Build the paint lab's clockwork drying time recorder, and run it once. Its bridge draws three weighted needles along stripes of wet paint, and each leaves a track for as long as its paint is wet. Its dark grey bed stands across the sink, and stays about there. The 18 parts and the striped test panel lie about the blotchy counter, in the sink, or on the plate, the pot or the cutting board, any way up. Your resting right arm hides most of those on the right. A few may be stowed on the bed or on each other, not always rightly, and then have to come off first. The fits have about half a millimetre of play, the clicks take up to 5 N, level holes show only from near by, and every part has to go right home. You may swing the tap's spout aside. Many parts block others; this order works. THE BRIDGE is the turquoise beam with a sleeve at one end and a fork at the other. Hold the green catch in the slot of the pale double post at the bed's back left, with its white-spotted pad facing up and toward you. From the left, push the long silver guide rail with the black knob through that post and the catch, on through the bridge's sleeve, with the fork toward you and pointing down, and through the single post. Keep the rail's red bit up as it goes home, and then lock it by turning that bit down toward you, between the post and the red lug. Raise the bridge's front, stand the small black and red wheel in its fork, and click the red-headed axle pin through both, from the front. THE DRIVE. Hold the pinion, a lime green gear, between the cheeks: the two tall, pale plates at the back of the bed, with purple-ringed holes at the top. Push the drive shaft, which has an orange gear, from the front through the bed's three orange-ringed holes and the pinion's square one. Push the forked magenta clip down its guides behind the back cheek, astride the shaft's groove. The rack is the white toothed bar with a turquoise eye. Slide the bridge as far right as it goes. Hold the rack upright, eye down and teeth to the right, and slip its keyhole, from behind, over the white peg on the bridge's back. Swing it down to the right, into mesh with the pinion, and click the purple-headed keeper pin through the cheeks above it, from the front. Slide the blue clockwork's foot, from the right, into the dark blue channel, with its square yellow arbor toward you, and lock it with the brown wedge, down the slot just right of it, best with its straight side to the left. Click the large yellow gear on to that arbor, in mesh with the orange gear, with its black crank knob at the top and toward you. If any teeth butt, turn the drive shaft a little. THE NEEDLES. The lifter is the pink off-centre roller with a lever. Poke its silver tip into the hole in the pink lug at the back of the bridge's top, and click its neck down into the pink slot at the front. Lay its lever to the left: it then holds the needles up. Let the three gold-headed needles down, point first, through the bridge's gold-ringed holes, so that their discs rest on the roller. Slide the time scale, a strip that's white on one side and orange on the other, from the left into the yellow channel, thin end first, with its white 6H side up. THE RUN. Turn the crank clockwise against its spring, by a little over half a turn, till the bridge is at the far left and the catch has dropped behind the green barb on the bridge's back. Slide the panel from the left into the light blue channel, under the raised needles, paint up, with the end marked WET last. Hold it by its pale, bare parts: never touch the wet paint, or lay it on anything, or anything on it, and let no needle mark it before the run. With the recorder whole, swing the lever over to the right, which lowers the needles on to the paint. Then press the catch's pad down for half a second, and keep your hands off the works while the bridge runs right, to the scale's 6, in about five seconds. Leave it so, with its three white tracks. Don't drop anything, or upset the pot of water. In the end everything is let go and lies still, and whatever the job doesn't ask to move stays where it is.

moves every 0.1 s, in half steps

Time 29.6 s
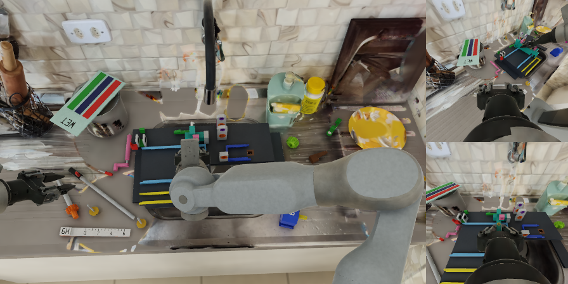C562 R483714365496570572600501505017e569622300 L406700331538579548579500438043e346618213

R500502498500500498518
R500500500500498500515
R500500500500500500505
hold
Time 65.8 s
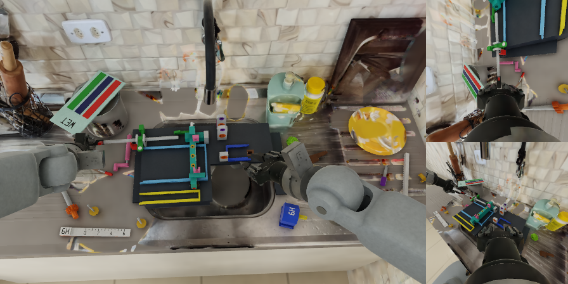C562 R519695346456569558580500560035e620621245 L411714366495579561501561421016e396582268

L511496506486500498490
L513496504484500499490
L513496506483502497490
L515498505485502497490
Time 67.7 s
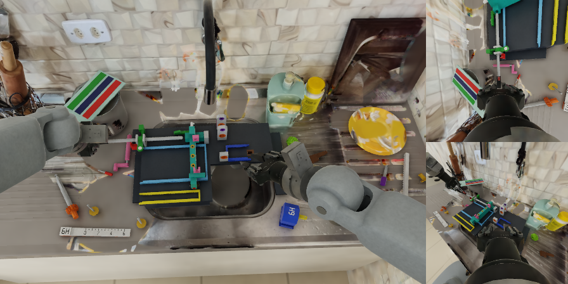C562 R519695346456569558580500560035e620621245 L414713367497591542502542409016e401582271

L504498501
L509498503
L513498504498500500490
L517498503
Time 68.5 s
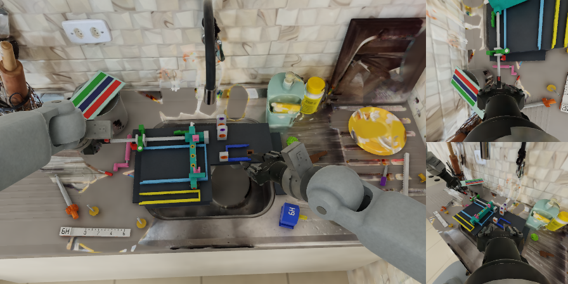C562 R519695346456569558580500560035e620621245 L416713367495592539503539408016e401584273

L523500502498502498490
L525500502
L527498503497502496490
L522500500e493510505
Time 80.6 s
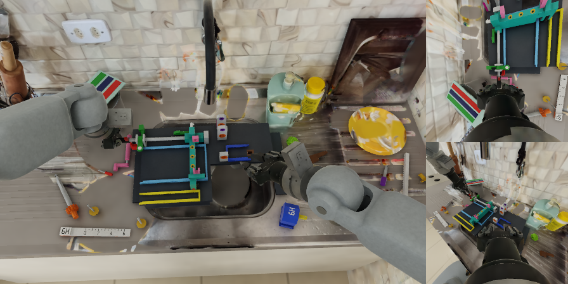C562 R519695346456569558580500560035e620621245 L430714368500596529503529404016e402589278

L500502498499500494490
L500502498499498494490
hold
hold
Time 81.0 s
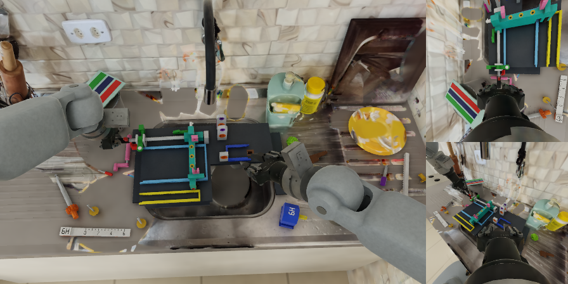C562 R519695346456569558580500560035e620621245 L430714368502596529505529404016e400590278

hold
hold
hold
hold
hold
L502498500500500502490
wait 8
L502498500
L504498499
L506500501
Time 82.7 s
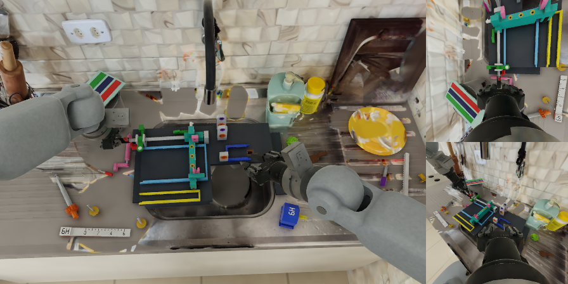C562 R519695346456569558580500560035e620621245 L430714368501596529504529404016e401590278

L508500501
L510500500
L510500500
L512500500
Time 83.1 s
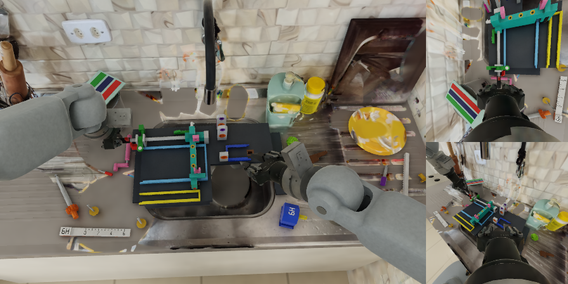C562 R519695346456569558580500560035e620621245 L431714368501596529504529404016e401590278

L512500500
L512500500
L512500500
L514500502
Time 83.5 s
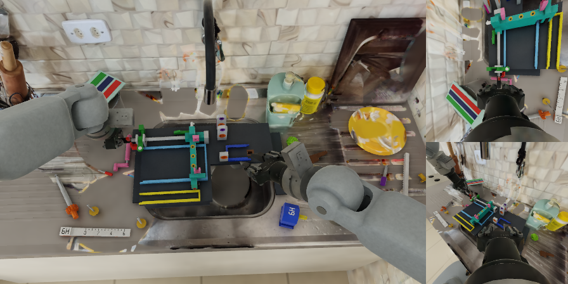C562 R519695346456569558580500560035e620621245 L432714368501596529504529405016e402590278

L514500500
L514500500
L514500500
L516500501
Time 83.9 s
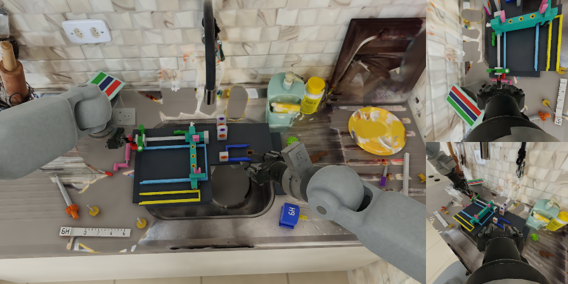C562 R519695346456569558580500560035e620621245 L433714368501596530504529405016e403590279

L516500501
L516500501
L514500500
L510500500
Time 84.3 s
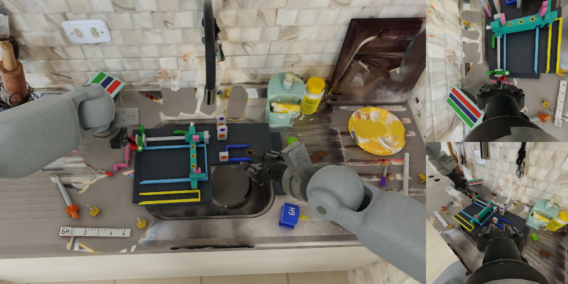C562 R519695346456569558580500560035e620621245 L435714368501596529504529405016e403590279

L508500501
L508500501
L508500501
L508500501
L508500501
L508500501
L508500501
L506500501506502501490
L506500501512500500490
L506500499516500499490
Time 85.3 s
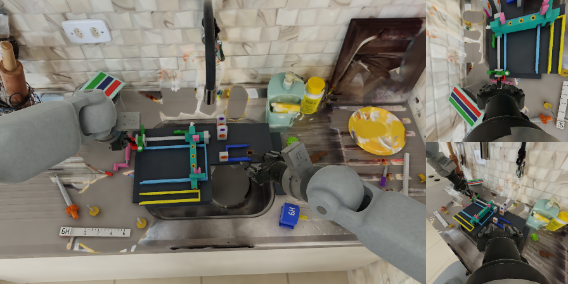C562 R519695346456569558580500560035e620621245 L435714368500594535505535406016e402589278

L504500499518500501490
L504500499518500501490
L504500499518500499490e500486488
L504500499520502499490e506484489
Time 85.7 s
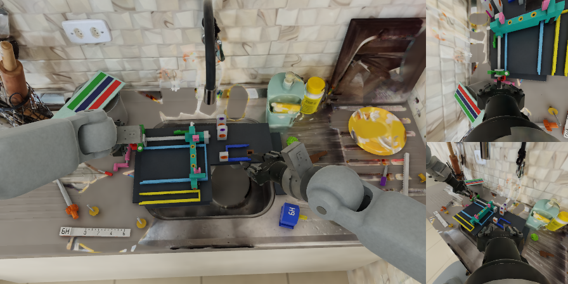C562 R519695346456569558580500560035e620621245 L435714368499588547505547412016e400587276

L502500500520502500490
L504500499518502501490
L504500499518500501490
L504500501518500501490e512494498
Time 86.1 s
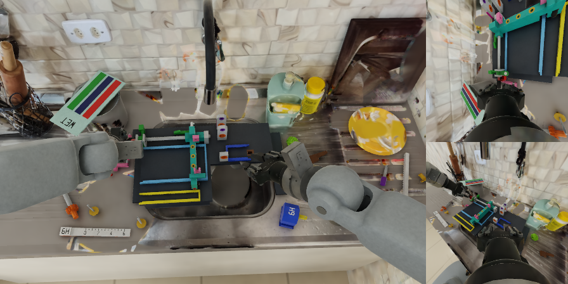C562 R519695346456569558580500560035e620621245 L435714368498581559505559419016e399586274

L504500501518502501490e518492501
L502500502518502501490
L502500502518502501490
L504500501520502500490
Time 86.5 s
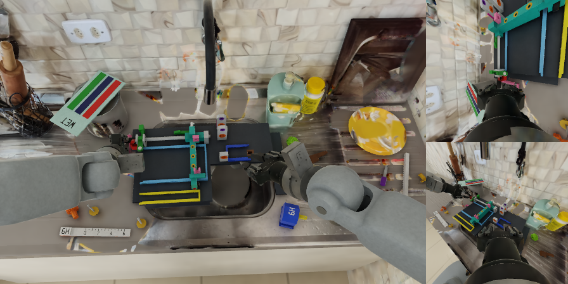C562 R519695346456569558580500560035e620621245 L435714368497572569503569428016e401586275

L504500501520500500490e514504510
L504500501518500501490e519504513
L502498502518502501490
L502498502518502501490
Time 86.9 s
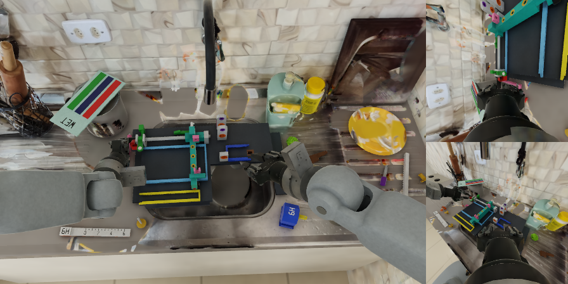C562 R519695346456569558580500560035e620621245 L435714368497562578503578438016e402589278

L504500501520502499490
L504498501518502499490
L504498501516500499490e515514518
L502498502510500500490e518506511
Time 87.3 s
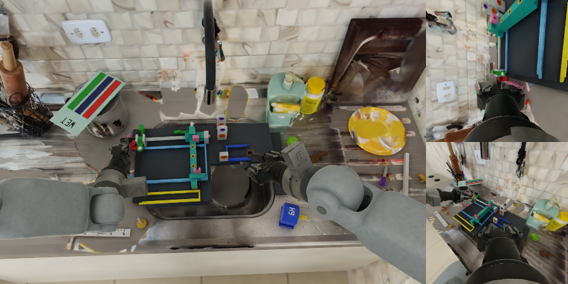C562 R519695346456569558580500560035e620621245 L435714368496553585503585447016e403593281

L503498504
L503498504
L503498504
L503498504
L503498504
L503498504
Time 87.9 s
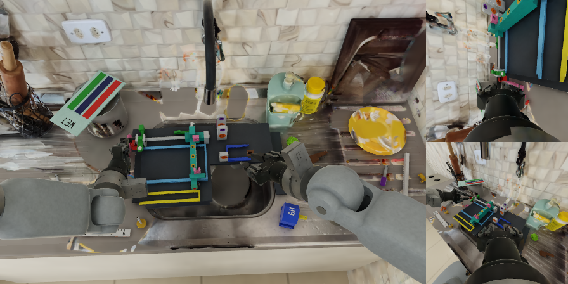C562 R519695346456569558580500560035e620621245 L435714368496552585503585448016e404593282

L502498502
L502498502500502500514
L502498502500502500509
L502498502500500500506
L500498502
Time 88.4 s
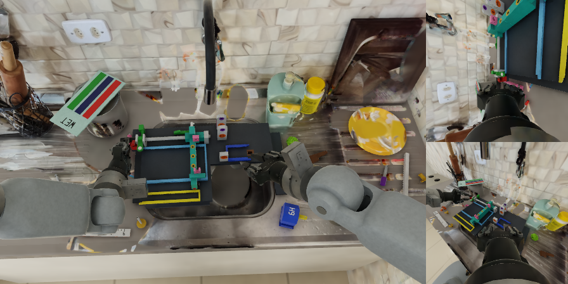C562 R519695346456569558580500560035e620621245 L435715368497552585502585448024e404592282

L500496502
L498496502
L498498502
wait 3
L500498502492500499500
L500498502484500499500
L499494504475500498500
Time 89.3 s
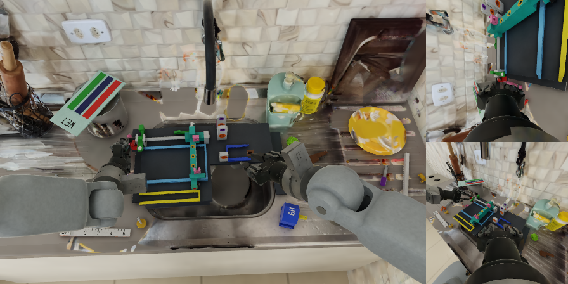C562 R519695346456569558580500560035e620621245 L436715368497560580503580440024e404589279

L498496502469500497500
L497494505469500497500
L497496507469500497500
L497496507467498498500
